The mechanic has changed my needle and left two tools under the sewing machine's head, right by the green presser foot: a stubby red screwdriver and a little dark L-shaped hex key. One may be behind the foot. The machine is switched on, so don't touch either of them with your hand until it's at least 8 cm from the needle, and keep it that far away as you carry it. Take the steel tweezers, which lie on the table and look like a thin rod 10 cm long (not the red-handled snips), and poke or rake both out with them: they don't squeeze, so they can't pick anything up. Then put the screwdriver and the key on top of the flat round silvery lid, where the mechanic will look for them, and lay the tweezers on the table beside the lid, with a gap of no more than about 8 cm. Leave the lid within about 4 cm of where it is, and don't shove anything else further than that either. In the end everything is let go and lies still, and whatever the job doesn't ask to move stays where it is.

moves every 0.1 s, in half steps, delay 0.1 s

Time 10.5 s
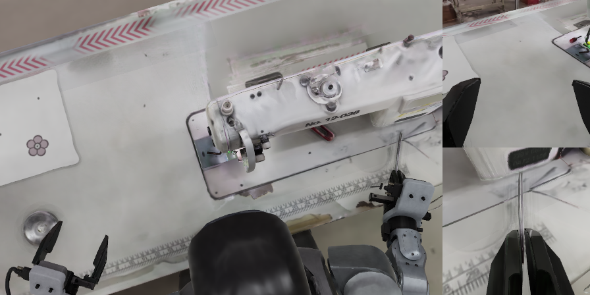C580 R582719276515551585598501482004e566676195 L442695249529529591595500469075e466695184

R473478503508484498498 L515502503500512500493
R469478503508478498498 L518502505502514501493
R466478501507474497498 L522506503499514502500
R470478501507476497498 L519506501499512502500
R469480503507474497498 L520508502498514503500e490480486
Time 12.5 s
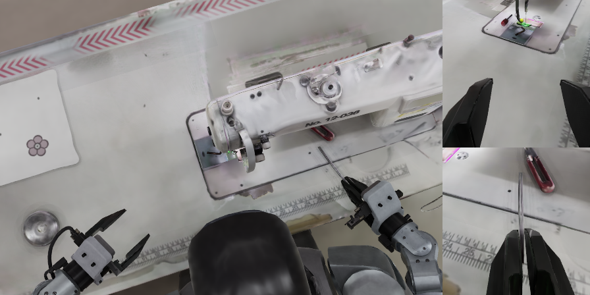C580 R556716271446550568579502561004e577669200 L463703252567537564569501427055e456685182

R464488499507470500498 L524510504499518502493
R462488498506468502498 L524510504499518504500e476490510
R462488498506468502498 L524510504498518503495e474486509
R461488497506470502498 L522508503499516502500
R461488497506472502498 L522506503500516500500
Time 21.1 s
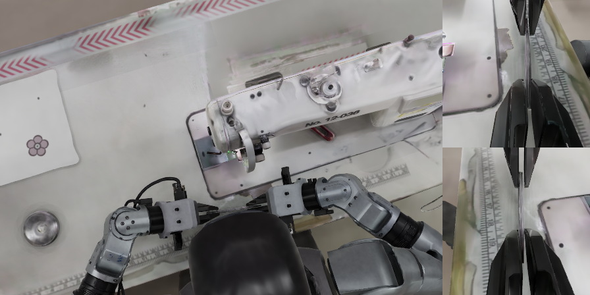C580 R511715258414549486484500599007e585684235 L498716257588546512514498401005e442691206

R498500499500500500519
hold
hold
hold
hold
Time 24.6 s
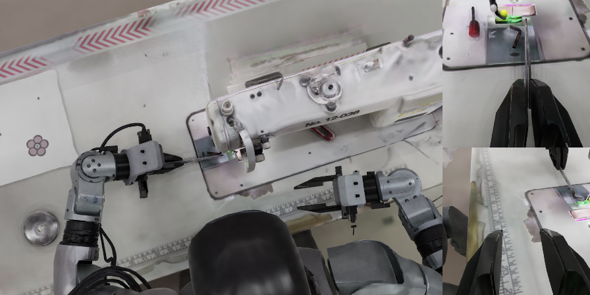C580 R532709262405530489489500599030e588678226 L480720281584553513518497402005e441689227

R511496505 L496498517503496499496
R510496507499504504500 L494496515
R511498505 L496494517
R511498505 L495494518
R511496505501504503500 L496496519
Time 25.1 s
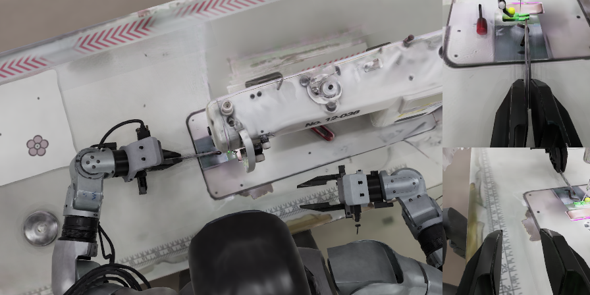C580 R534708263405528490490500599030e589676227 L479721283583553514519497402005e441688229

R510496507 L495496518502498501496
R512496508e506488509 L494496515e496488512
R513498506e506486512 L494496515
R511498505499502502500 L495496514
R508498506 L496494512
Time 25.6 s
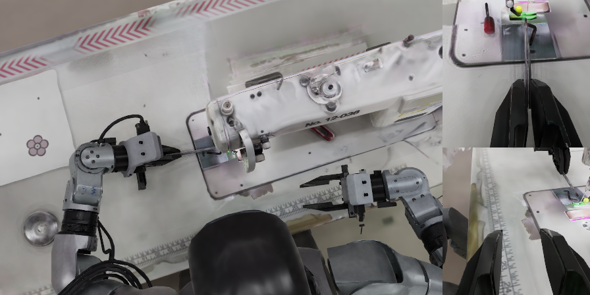C580 R535708263404527490489499599030e589675228 L479721285583554514519496402005e441688231

R507500505 L498492510
R505500503 L499492509
R505500503 L499492509
R507500505 L500490510
R504498505 L500492507
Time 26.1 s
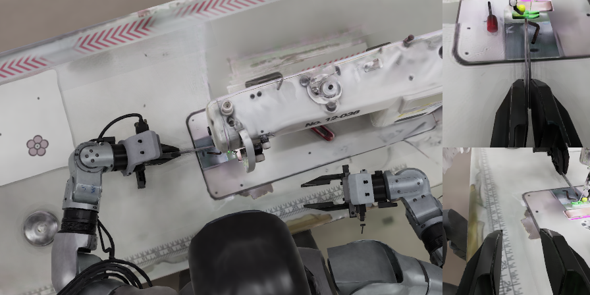C580 R535708263404526491491500600030e589675228 L478721285583554515519497402005e441687232

R502498504 L499496504
hold
hold
hold
hold
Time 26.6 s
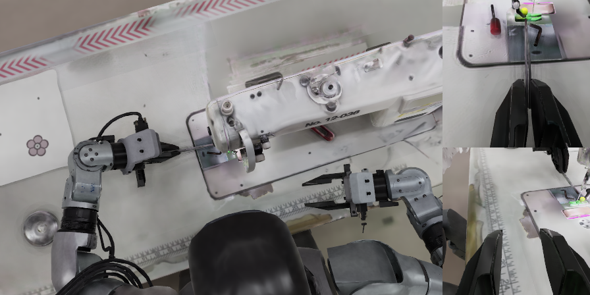C580 R536708264404526491491500600030e590675228 L478720286583554515520497402005e441687232

L505506496501488503496
L511514491501476503496
L514518487499482502496
L509516494500492500496
L506512487502510501496
L508512471499526502496
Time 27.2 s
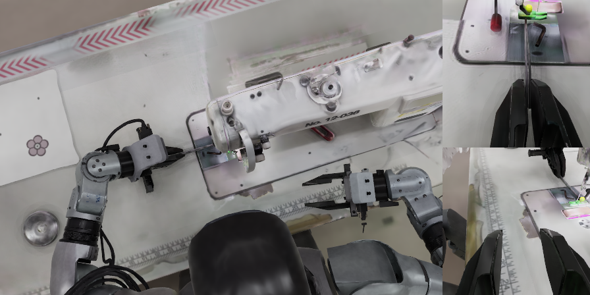C580 R536708264404526491491500600030e590675228 L480723285581554523529498404005e440688228

L508512467498538503496
L510508471498542503496
L510508471498542503496
L510510468498542503496
L506510463499532502496
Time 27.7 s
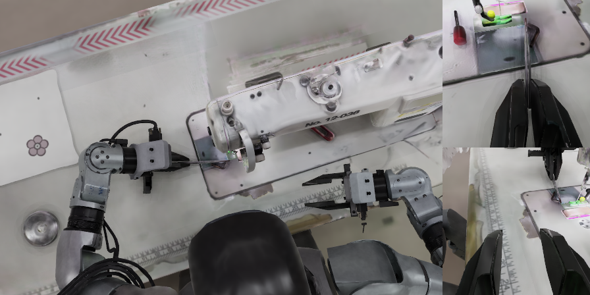C580 R536708264404526491491500600030e590675228 L483723280585553501502499400005e442688232

L498510460499522502496
L496506463501514503496e484484489
L496504463499508502496e480480484
L498506460
L502506462
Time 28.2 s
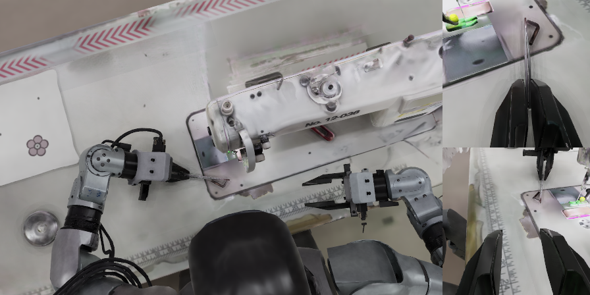C580 R536708264404526491491500600030e590675228 L483723273583554490489500401005e440687232

L499504463
L498504464
L498502464
L499494484e488482492
L501486503498500499496e491482506
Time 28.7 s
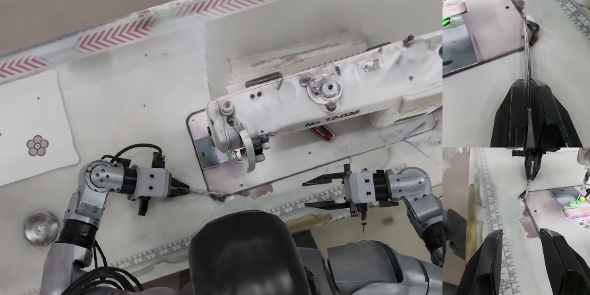C580 R536708264404526491491500600030e590675228 L483723267584554489488499401005e438685227

L501486513498496496496
L499494512497490498496
L494500520496480499496
L491500528497476501496
L491498528498476499496
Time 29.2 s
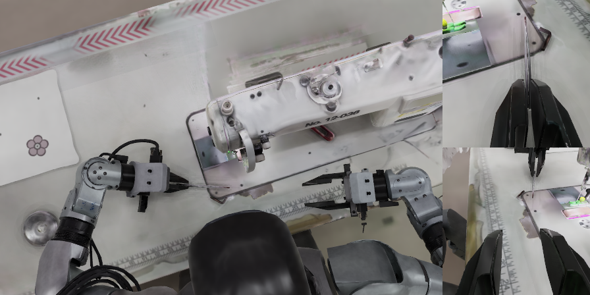C580 R536708264404526491491500600030e590675228 L483721270585553495494499400005e437683228

L489500526500476500496
L489500526497476501496
L490500525497476501496
L491502520497480501496
L492500519499482502496
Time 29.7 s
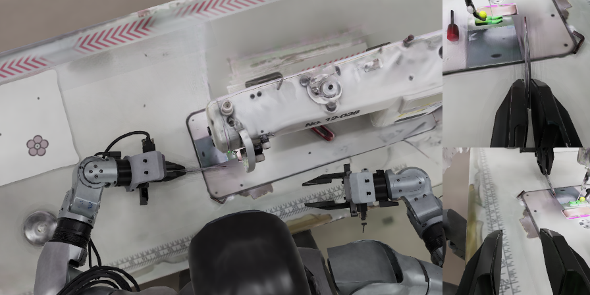C580 R536708264404526491491500600030e590675228 L481721277585552509512499401005e437682227

L491502516497482501496
L493502514497484501496
L491502513497484501496
L492502512497486501496
L493502510498488499496
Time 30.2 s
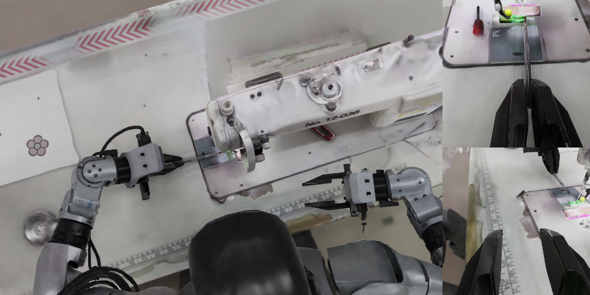C580 R536708264404526491491500600030e590675228 L480720281583553519523499403005e436682227

L494504508497490501496
L494504508499490502496
L495504507497490501496
L495500507500492500496
L495502507498490499496
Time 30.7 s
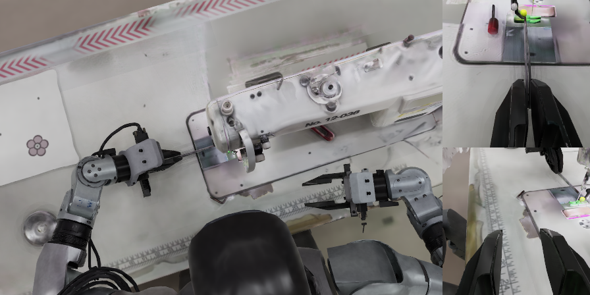C580 R536708264404526491491500600030e590675228 L479720284581553525530499405005e436682227

L495502507497490501496
L495504507497490501496
L495504507497492501496
L494502508500490500496
L494502508500490500496
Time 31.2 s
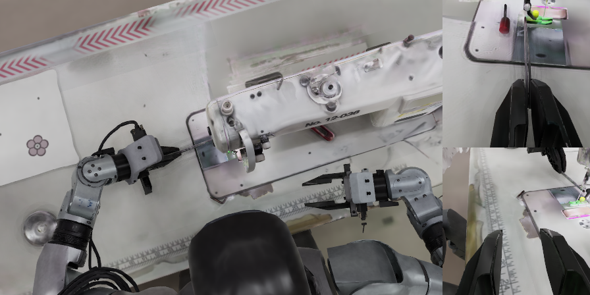C580 R536708264404526491491500600030e590675228 L479720286580553530536498407005e436682227

L494500508500490500496
L496502502497494501496
L498504499
L497504498
L497504498
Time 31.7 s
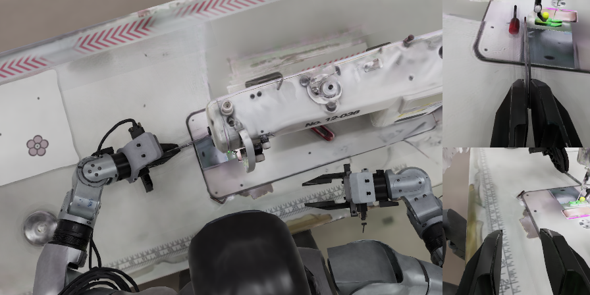C580 R536708264404526491491500600030e590675228 L478720287578552534541498409005e436682227

L497504498
L498502499
L498502499
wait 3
L506510502
L511518505499504502496
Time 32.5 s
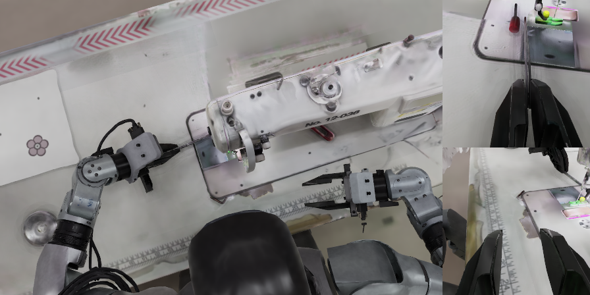C580 R536708264404526491491500600030e590675228 L478720287578553534541498409005e437682227

L518520510
L520516514
L520508516501488503496
L516508519501474503496
L515502513501464503496
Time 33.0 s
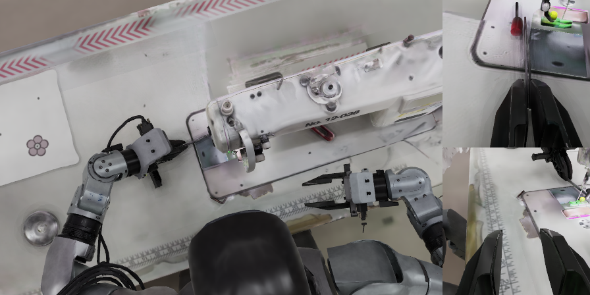C580 R536708264404526491491500600030e590675228 L482724290576553536544498410005e438685228

L509500511500458500496
L505498506500456500496
L503498507500456500496
L501498506499456502496
L502498504499454502496
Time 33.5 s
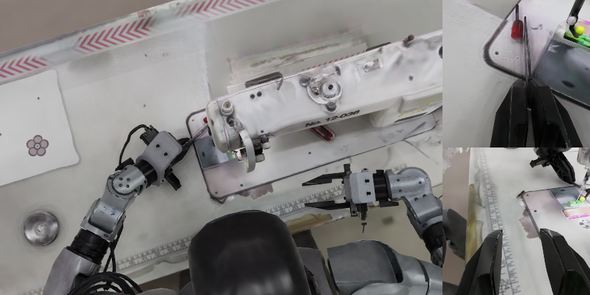C580 R536708264404526491491500600030e590675228 L483724292561554559570498429005e439687223

L503500502498454499496e522534479
L502500501498456499496e528540481
L488500506499458502496
L479498510499460504496
L477500508501476503496
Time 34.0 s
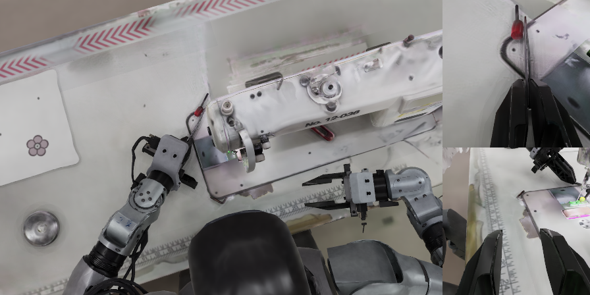C580 R536708264404526491491500600030e590675228 L482724293537555575590498457005e443693220

L478500507500490500496
L477500508
L481502506
L496492502
L508484496
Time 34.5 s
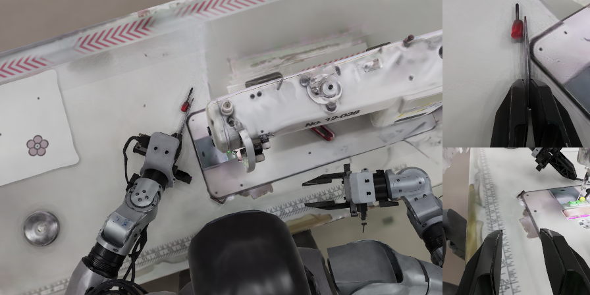C580 R536708264404526491491500600030e590675228 L477724295530555578594499465005e443693219

L511482491
L507482490503504499496
L499482484
L495480479503506499496
L494476477504508498496
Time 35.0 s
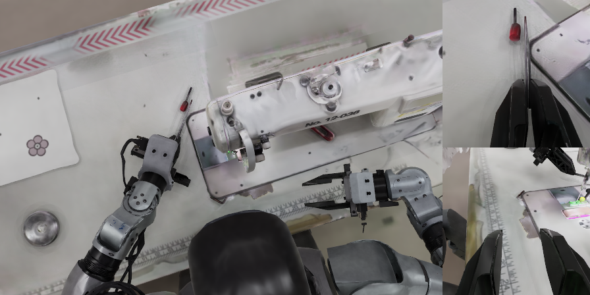C580 R536708264404526491491500600030e590675228 L477721293530555578593499464005e442692218

L496476481505506496496
L501484488504504498496
L505490496
L506496499
L506498499
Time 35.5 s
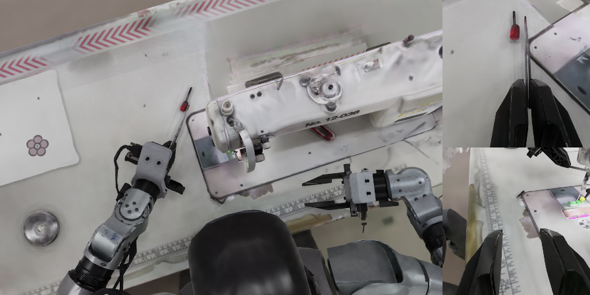C580 R536708264404526491491500600030e590675228 L476718290532554578592499462005e439688214

L503498499
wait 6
L494500491
L485502483
L477500477
L475496480
L476494481
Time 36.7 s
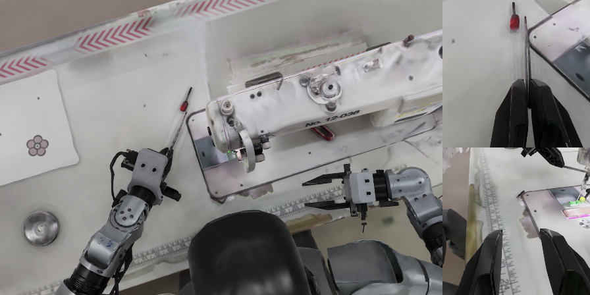C580 R536708264404526491491500600030e590675228 L474718286534554577592498461004e438686210

L476496481
L475496480503500499496
L477496484
L476496486
L473498483
